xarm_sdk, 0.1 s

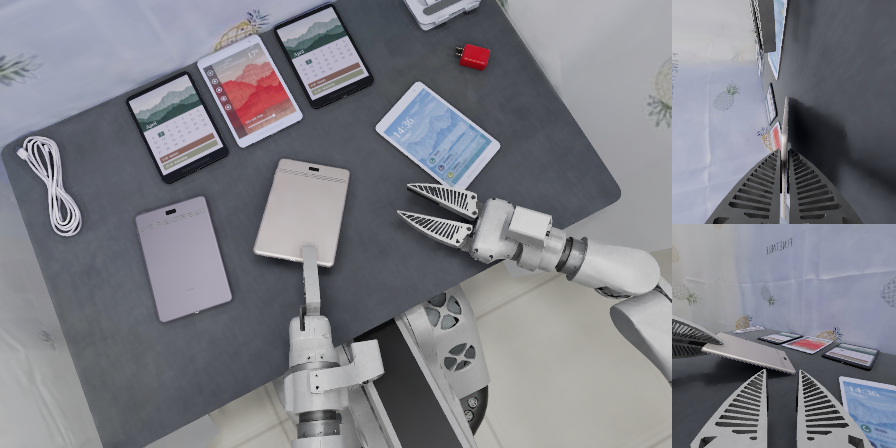R 281 -134 63, 71 68 -15, 69 -72 0, 39. L 270 57 69, 90 -31 -30, -25 20 -95, 8. Base. Camera 168 54 774, 18 -8 -98, -41 -91 0
right.set_servo_cartesian([281.3, -133.8, 62.5, 179.5, -81.3, 44.2])
right.set_gripper_position(275)
left.set_servo_cartesian([269.9, 56.6, 69.2, -107.8, 5.9, -111.1])
left.set_gripper_position(54)
base.move(0.0, 0.0, 0.0)

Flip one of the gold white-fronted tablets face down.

right.set_servo_cartesian([281.3, -134.5, 64.7, 179.3, -81.5, 44.5])
right.set_gripper_position(285)
left.set_servo_cartesian([268.6, 54.9, 67.9, -108.1, 5.8, -111.4])
left.set_gripper_position(0)
base.move(-0.2, 0.1, 0.0)
